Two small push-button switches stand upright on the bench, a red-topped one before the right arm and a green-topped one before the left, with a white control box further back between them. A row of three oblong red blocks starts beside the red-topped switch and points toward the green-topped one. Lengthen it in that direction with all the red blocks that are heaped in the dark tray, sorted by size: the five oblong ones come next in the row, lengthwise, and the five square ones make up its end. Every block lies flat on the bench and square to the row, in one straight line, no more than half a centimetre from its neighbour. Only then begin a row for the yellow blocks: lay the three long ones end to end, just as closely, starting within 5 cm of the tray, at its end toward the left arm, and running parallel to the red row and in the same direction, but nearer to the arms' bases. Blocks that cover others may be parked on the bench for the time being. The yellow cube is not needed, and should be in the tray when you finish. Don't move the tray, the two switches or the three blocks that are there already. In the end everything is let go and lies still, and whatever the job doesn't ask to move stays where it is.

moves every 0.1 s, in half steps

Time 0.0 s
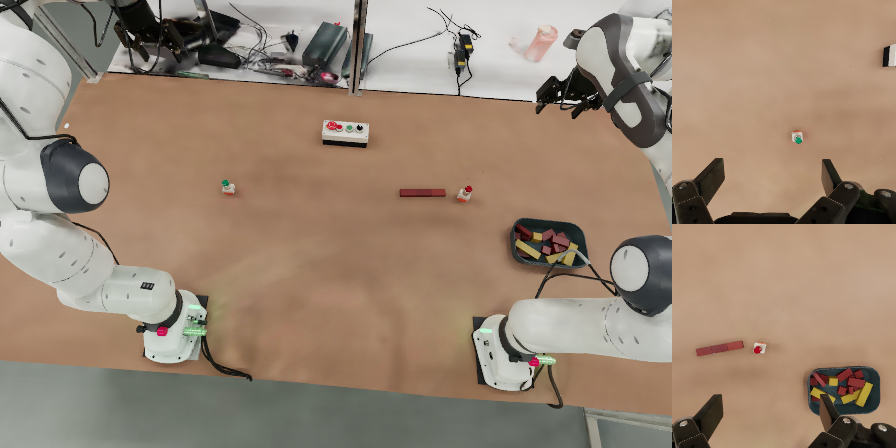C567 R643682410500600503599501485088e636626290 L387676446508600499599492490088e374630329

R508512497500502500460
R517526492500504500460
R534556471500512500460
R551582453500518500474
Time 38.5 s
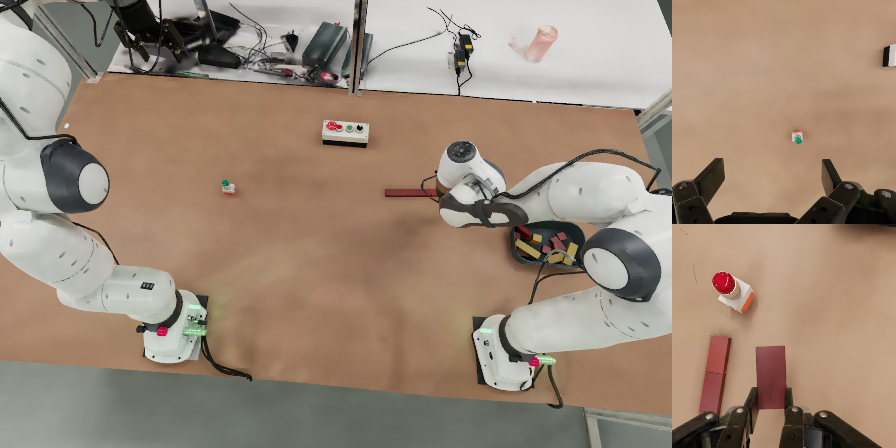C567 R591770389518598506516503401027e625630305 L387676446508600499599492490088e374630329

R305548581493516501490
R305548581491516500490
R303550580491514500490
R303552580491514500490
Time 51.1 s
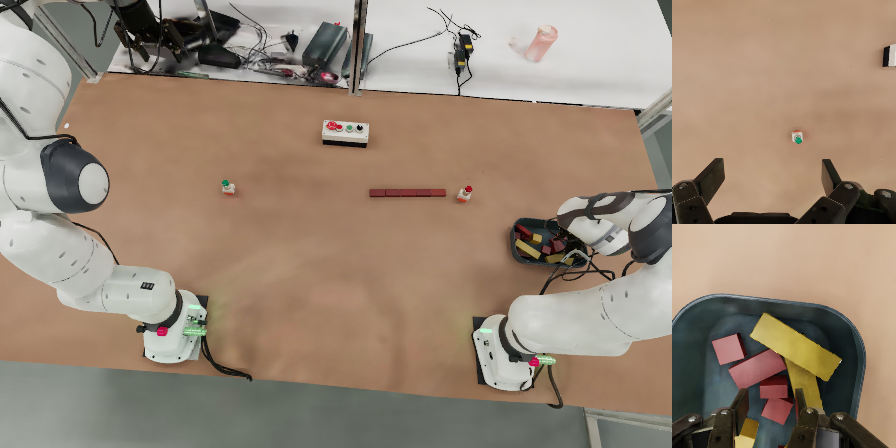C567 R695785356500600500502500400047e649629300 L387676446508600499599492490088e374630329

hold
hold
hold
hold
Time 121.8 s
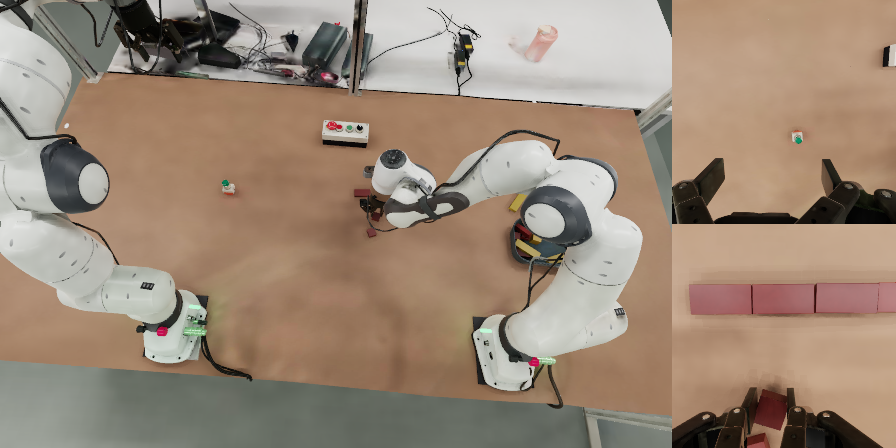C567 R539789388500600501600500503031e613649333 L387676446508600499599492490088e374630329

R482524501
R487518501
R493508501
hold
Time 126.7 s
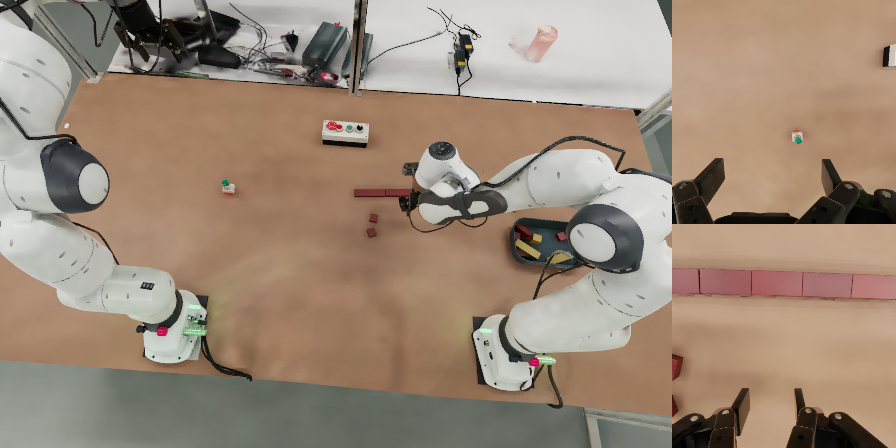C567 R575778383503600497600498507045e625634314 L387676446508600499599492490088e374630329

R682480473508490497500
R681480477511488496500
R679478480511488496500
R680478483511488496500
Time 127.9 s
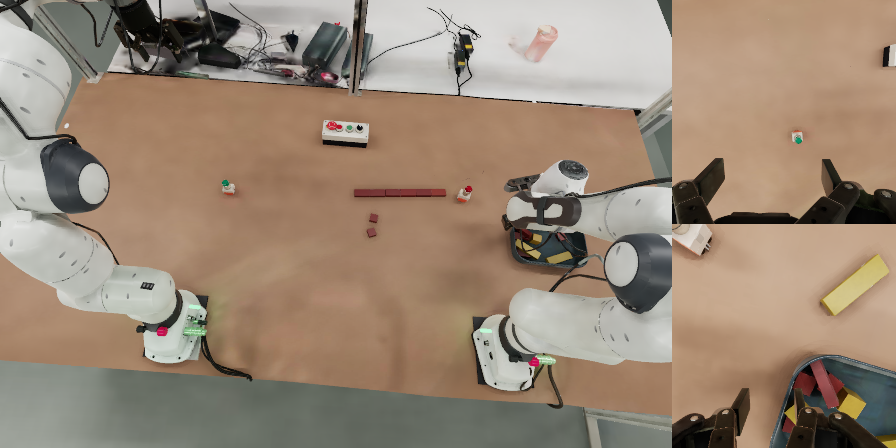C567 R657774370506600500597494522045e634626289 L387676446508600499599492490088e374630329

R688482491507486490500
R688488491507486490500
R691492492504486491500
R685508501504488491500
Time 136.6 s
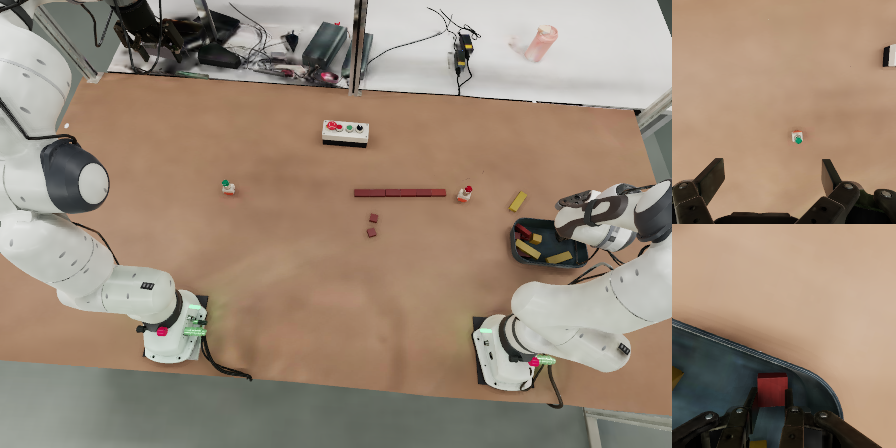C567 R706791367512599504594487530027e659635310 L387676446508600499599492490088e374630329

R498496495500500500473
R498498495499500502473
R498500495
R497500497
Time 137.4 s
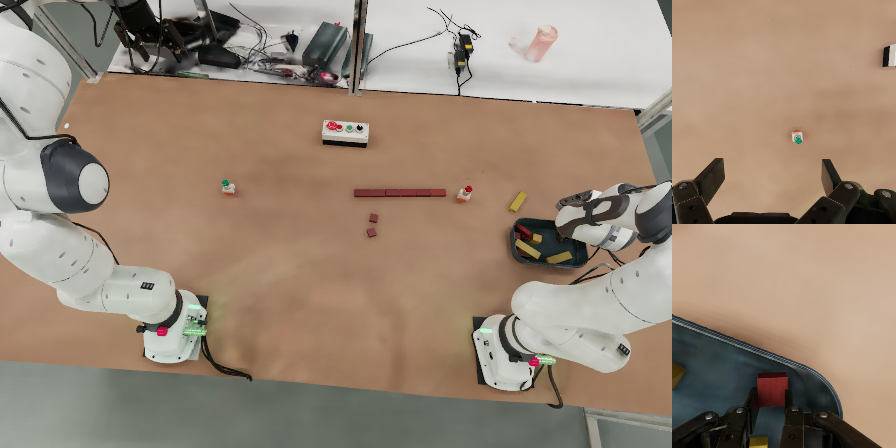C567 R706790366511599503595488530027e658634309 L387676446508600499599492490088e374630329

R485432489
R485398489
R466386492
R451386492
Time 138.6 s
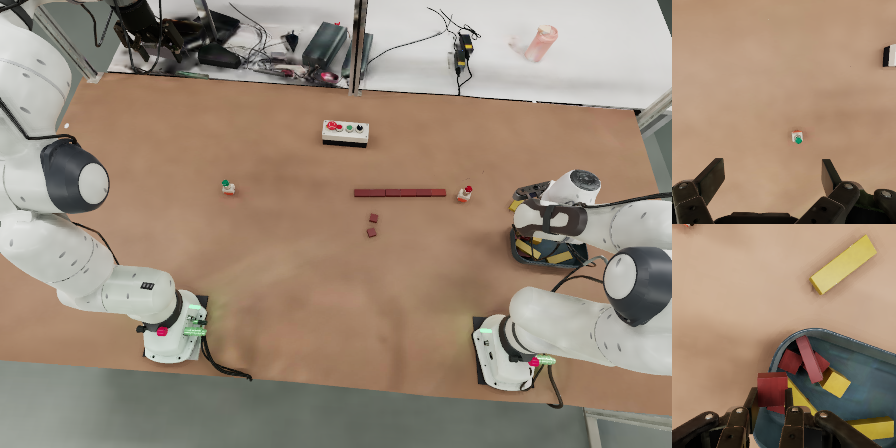C567 R656773364507600501597493524027e631626283 L387676446508600499599492490088e374630329

R313504499503516503490
R313504499503516503490
R311504498503516503490
R311506498503516503490
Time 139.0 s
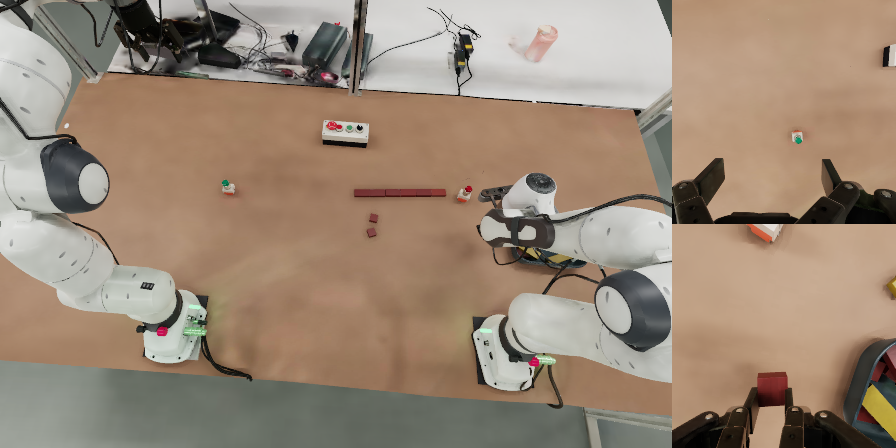C567 R628775361506600500598494518027e626626280 L387676446508600499599492490088e374630329

R307506496502516505490
R303508496501516507490
R295510500500516509490
R286516500500516511490
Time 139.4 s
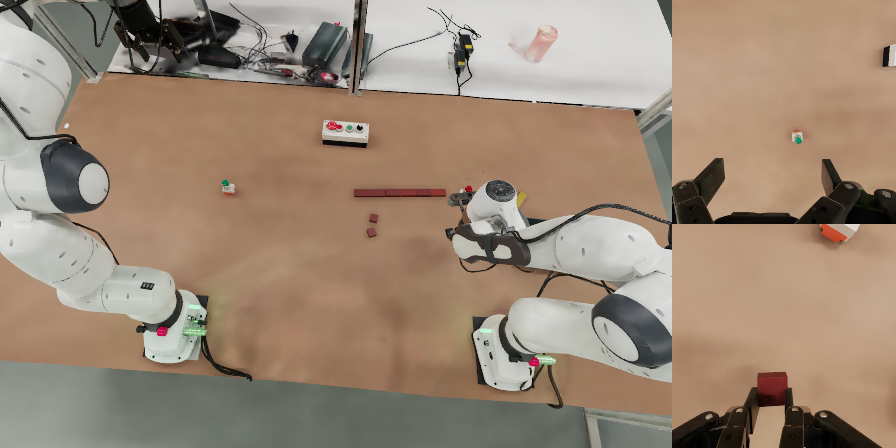C567 R603776358507600502599493511027e623627279 L387676446508600499599492490088e374630329

R278522499496514514490
R272528498496514514490
R275536500496512514490
R277542500495512515490
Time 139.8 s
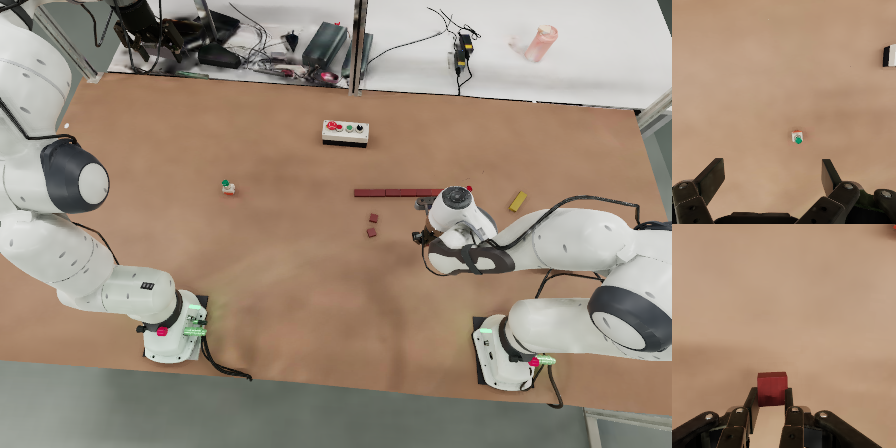C567 R577778355508600504600492506027e621627288 L387676446508600499599492490088e374630329

R300552502493510516490
R325560502492508518490
R362570507491508516490
R390576511492506514490
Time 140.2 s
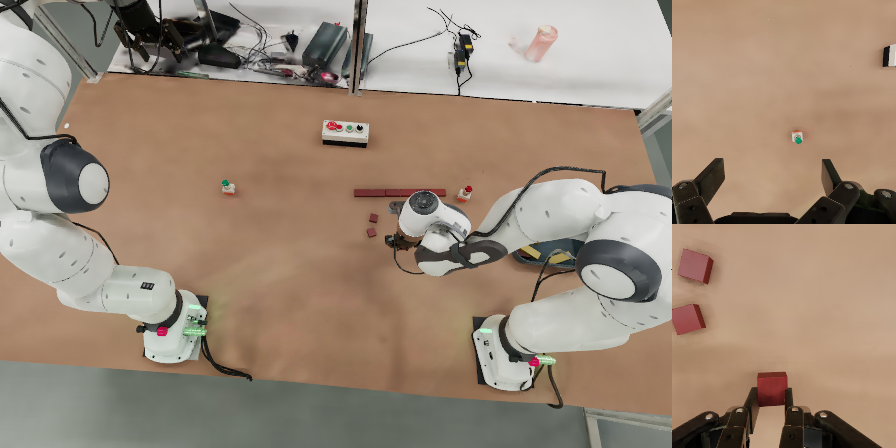C567 R558783353505600502600495504027e620631306 L387676446508600499599492490088e374630329

R420568513495506511490
R440558513496504509490
R458538512499504508490
R469524510500504509490
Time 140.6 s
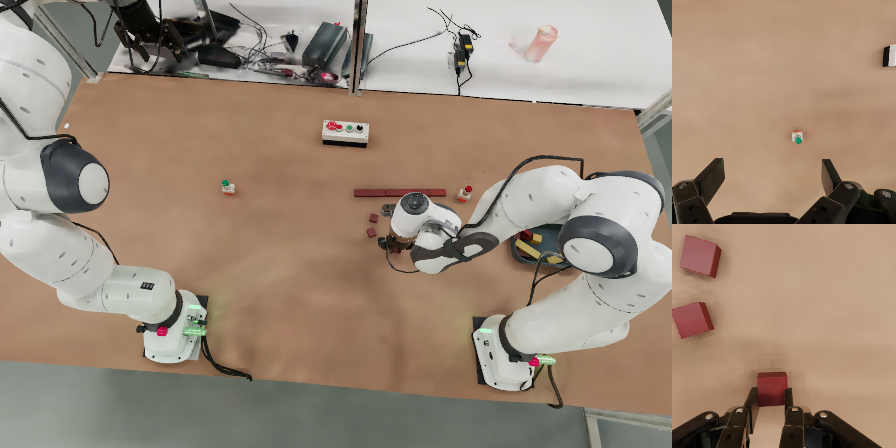C567 R554789353503600499600497503027e618635315 L387676446508600499599492490088e374630329

R471516511501504507490
R471514511501502507490
R472514509501502507490
R472514509501502507490
R472514509501502507490
R472514509501502507490
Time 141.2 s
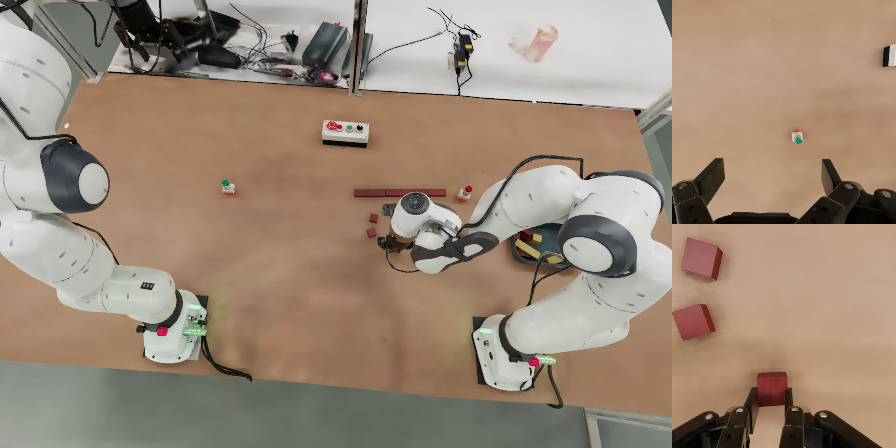C567 R553789354502600500600498503027e618636316 L387676446508600499599492490088e374630329

R473514508501502507490
R478514506
R483512504
R490506502
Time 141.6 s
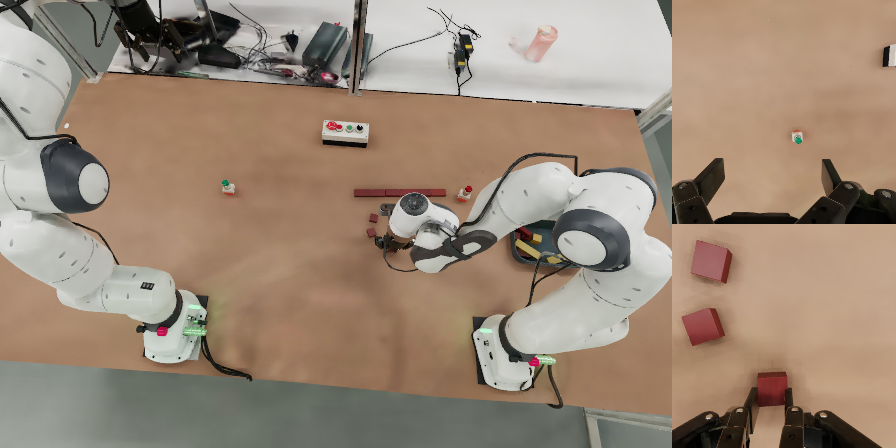C567 R550791354500600500600500502027e617637319 L387676446508600499599492490088e374630329

R495500502
R500496500
R503494499
R504494500
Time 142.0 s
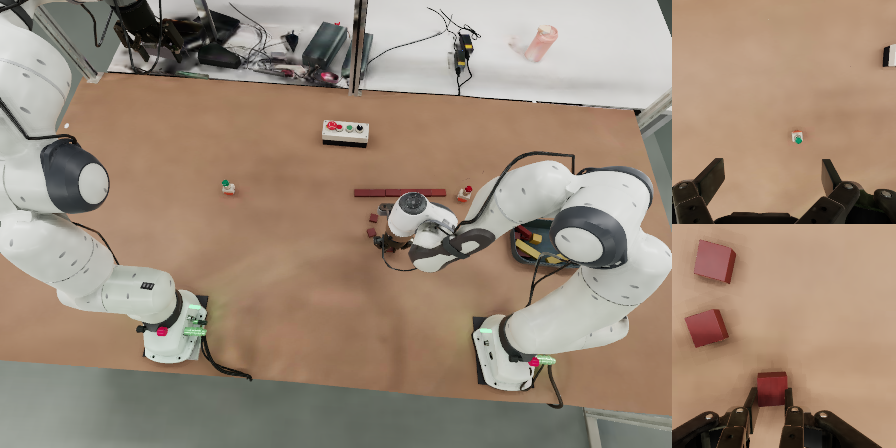C567 R549792355499600499600501502027e617638320 L387676446508600499599492490088e374630329

R504494500
R506494501
R506494501
R506494501
R506494501
R506494501
R506494501
R506494501
R507496499
R505498498
R506500496
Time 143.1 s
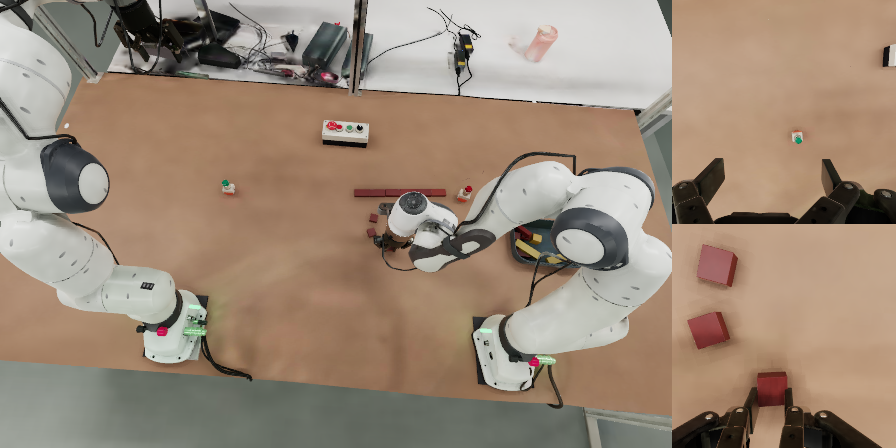C567 R550791355499600500600501502027e617637319 L387676446508600499599492490088e374630329

R506500496
R504500495
hold
hold
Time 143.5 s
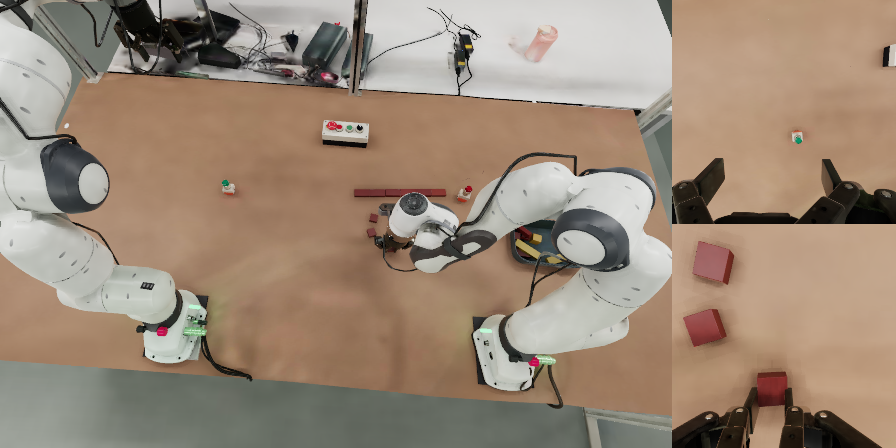C567 R550791354500600500600500502027e617637319 L387676446508600499599492490088e374630329

hold
hold
hold
R498500499498500499520
R498500499498500499520
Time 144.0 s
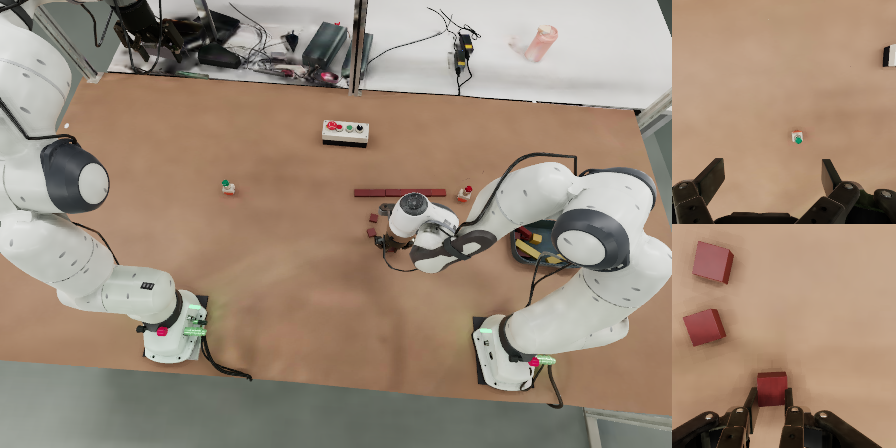C567 R550791354500600500600500502030e617637318 L387676446508600499599492490088e374630329

R498500499498500499520
R498500499498500499514
hold
hold
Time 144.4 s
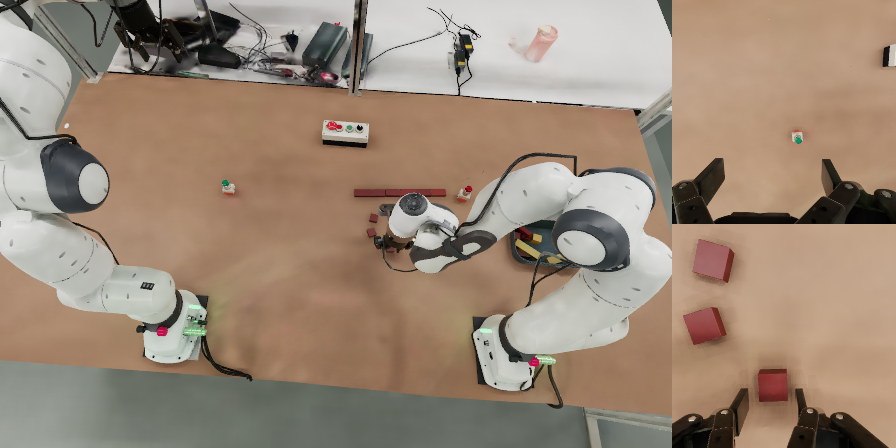C567 R550791354500600500600500502047e617637318 L387676446508600499599492490088e374630329

hold
R498500504
R498500504
R497500503
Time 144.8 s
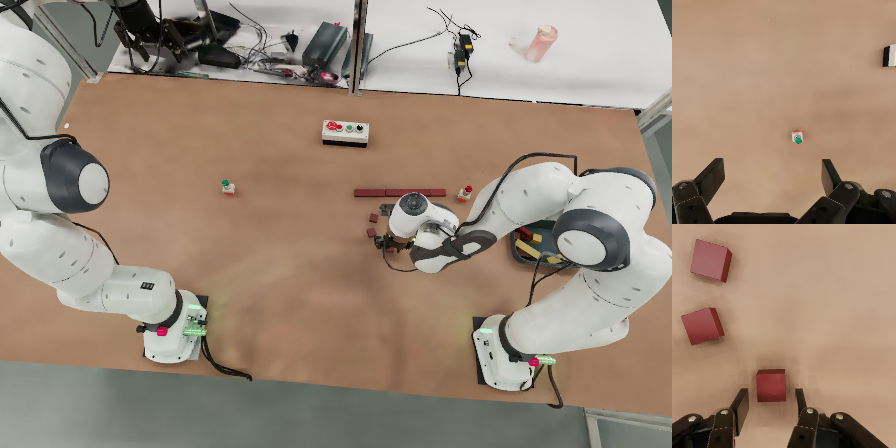C567 R551791354500600500600500502047e617637319 L387676446508600499599492490088e374630329

R495500502
R496500500
R501486498
R508470497
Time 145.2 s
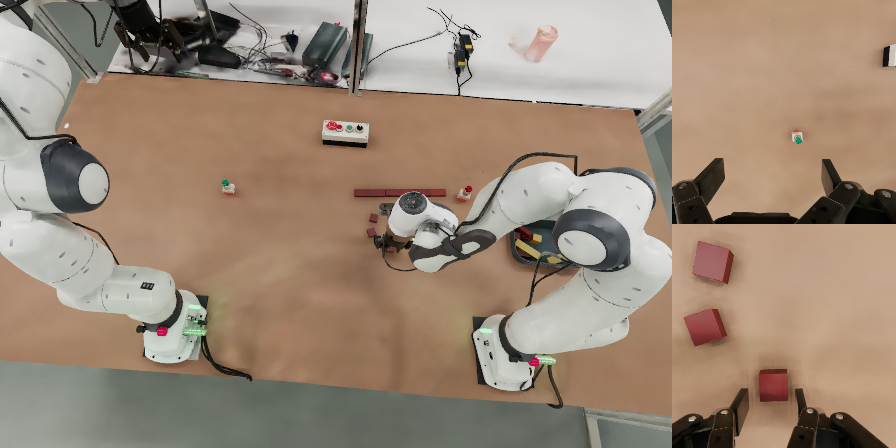C567 R550790354500600499600500501047e618637318 L387676446508600499599492490088e374630329

R518450499500502500500
R527434503503506499500
R558432508505518498500
R587438510508530497500
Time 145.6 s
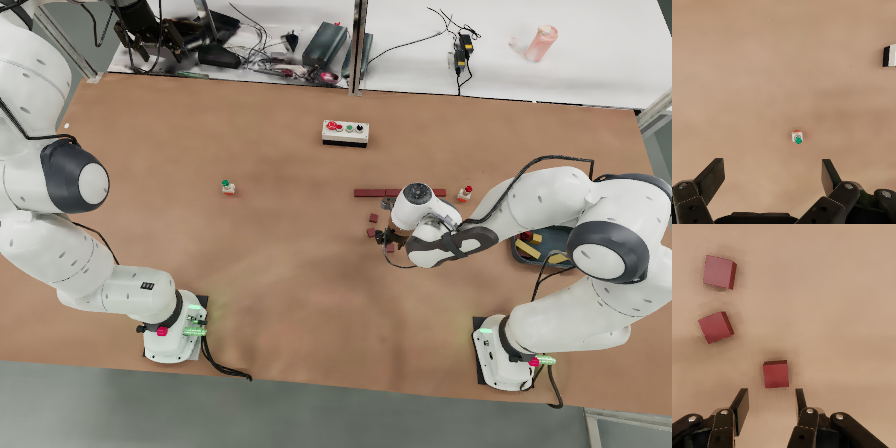C567 R551782355498600496600502494047e620633310 L387676446508600499599492490088e374630329

R636450514509552495500
R674460517510570493500
R693470519508582492500
R696474521510588491500
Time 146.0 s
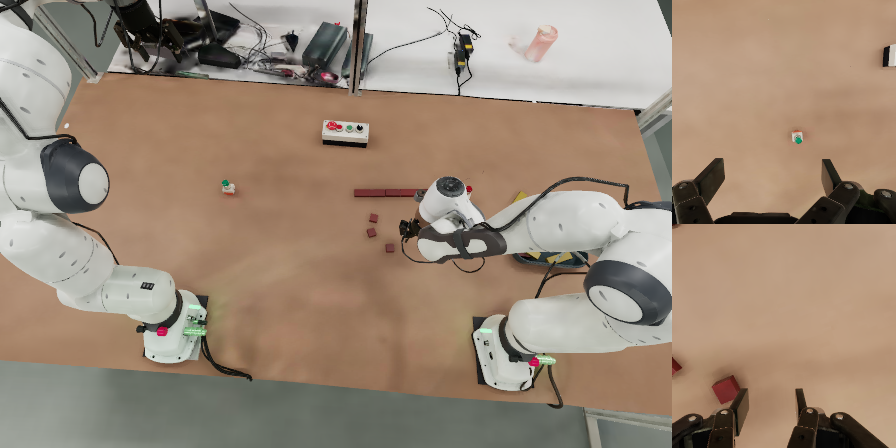C567 R571777356497600496592501460047e622628294 L387676446508600499599492490088e374630329

R685478520510592491500
R675480520508594492500
R663482517505598493500
R657482516504598495500
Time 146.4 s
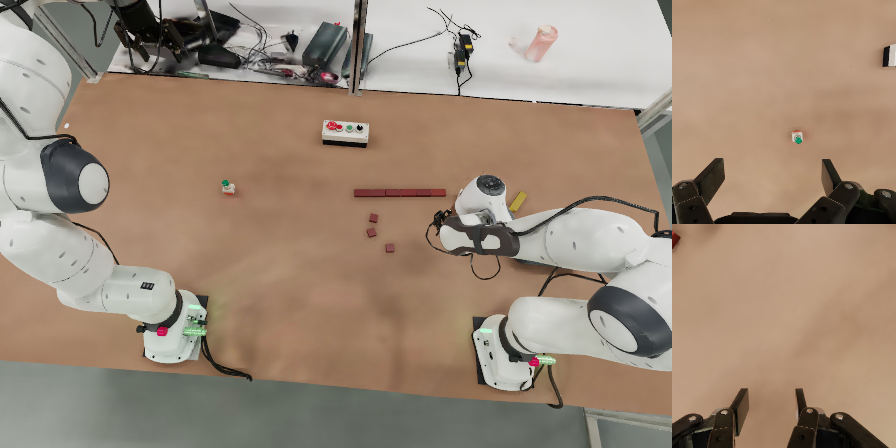C567 R596776359499600498563499422047e622627282 L387676446508600499599492490088e374630329

R654484513504598495500
R653484510504598495500
R655484505504600495500
R656482498503600497500
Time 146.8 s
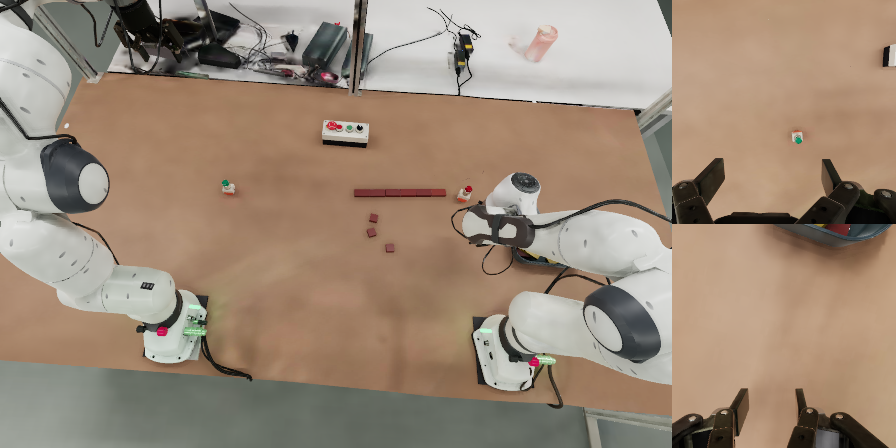C567 R618775361499600498517498402047e621627278 L387676446508600499599492490088e374630329

R663482493503600497500
R669482489503598497500
R676482481502596496500
R681482477502592496500
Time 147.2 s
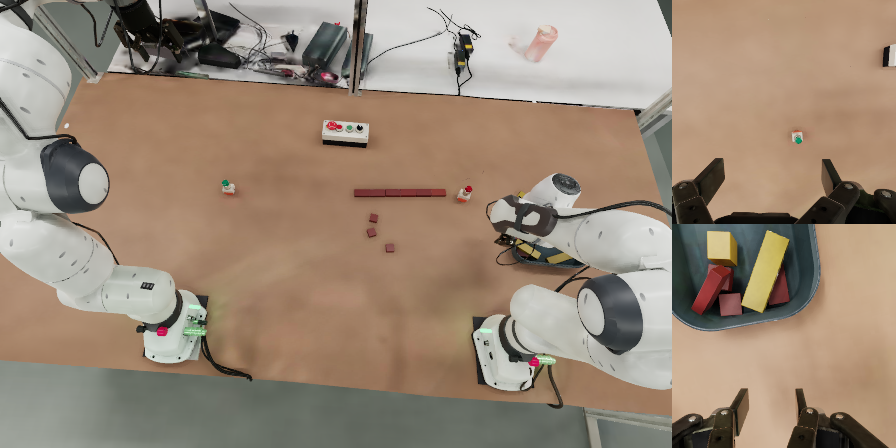C567 R642773361498600499468499405047e620627278 L387676446508600499599492490088e374630329

R663484473502574496500
R644486471500558496500
R611488472498536495500
R587488477498520495500
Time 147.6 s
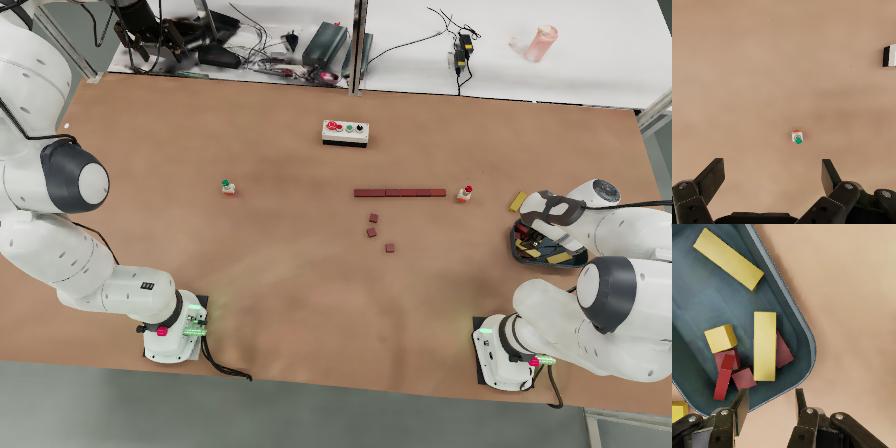C567 R662772357498600500442499419047e621627280 L387676446508600499599492490088e374630329

R561490485498510495500
R545490491498504495500
R532490497
R522492499
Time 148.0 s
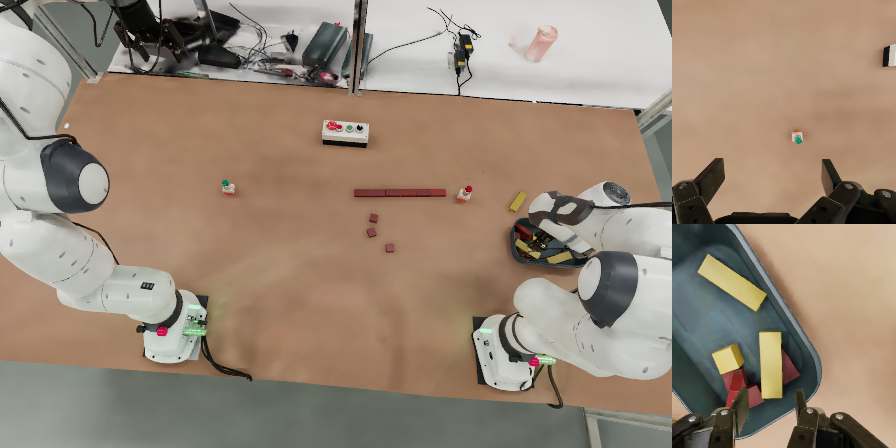C567 R667772355498600500439499421047e622627280 L387676446508600499599492490088e374630329

R517492501
R517492501
R515492500
R515492500
R513494499
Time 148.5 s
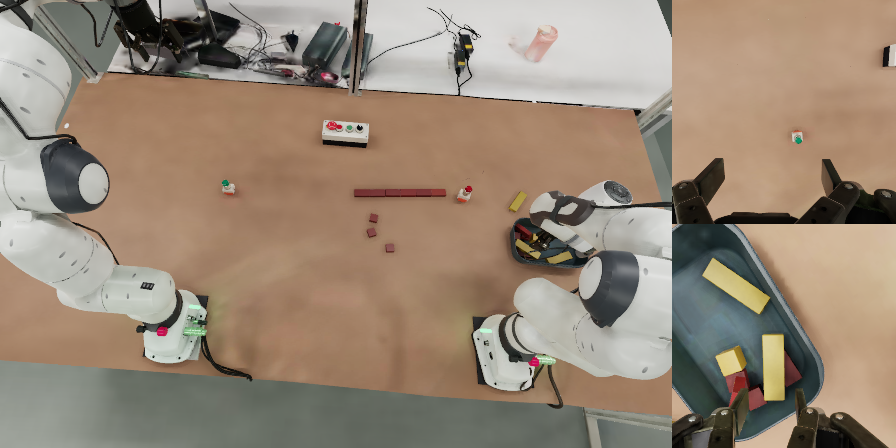C567 R668771355499600500439499421047e622627280 L387676446508600499599492490088e374630329

R509496500
hold
hold
hold
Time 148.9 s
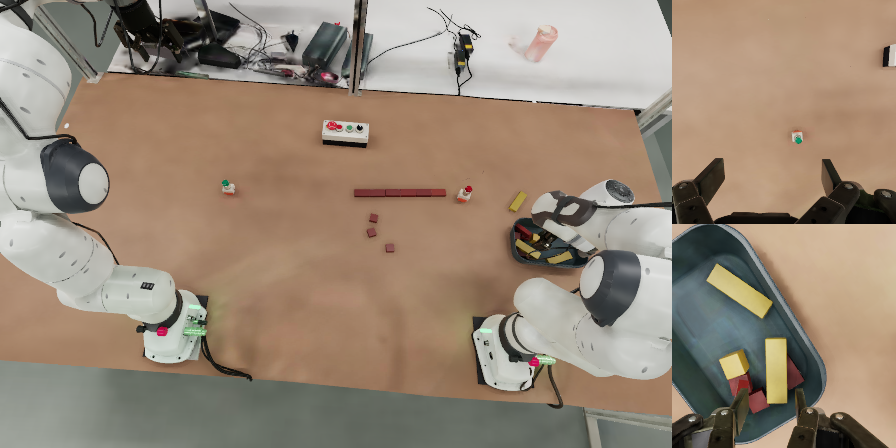C567 R669771355500600499439500421047e622627280 L387676446508600499599492490088e374630329

hold
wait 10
R498516504
R499530508
R501558507
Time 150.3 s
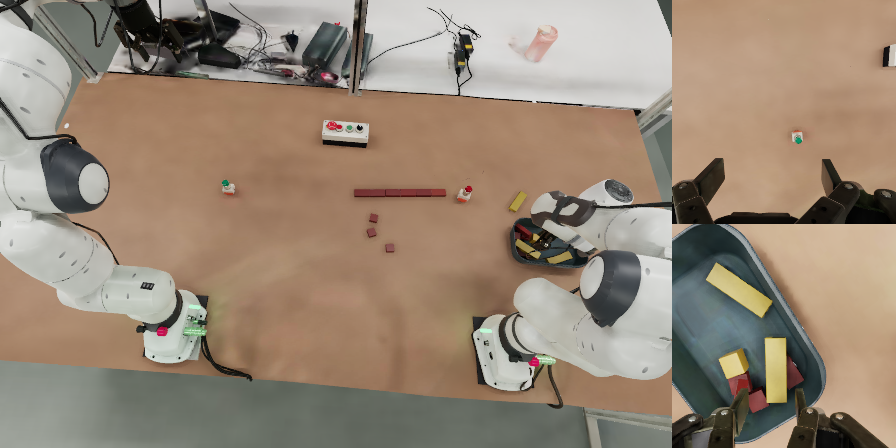C567 R669771356500600499439500421047e623627281 L387676446508600499599492490088e374630329

R504584506
R503598503
R499602502
R498588504
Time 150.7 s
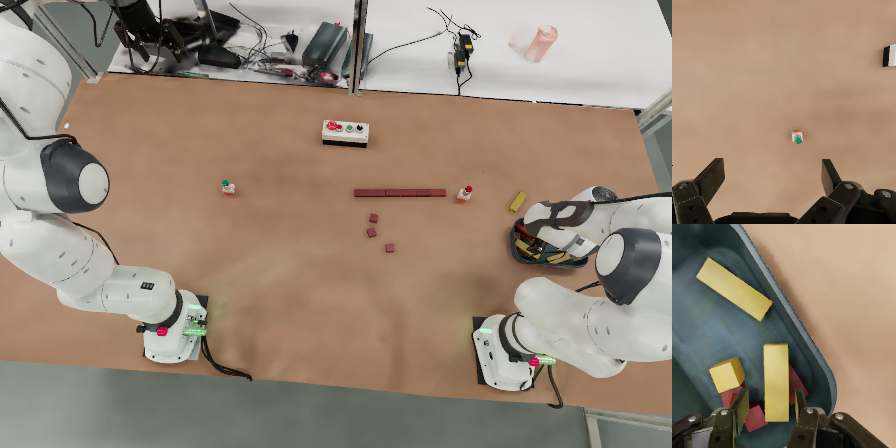C567 R670781355502600499440500420047e632626290 L387676446508600499599492490088e374630329

R497574507502502505500
R495556511504502506500
R496540514505502504500
R498526510
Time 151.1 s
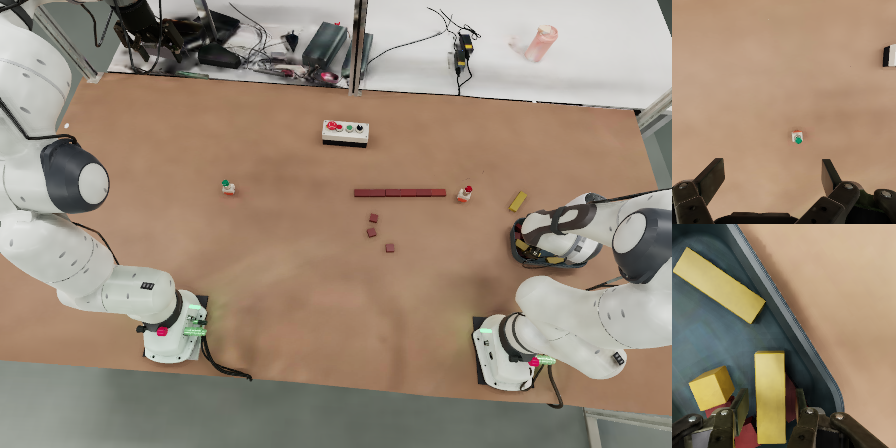C567 R670787354501600498439499421047e640627297 L387676446508600499599492490088e374630329

R500514504
R500510504
R500510504
R500510504
R500510504
R500510504
R500510504
R498510504
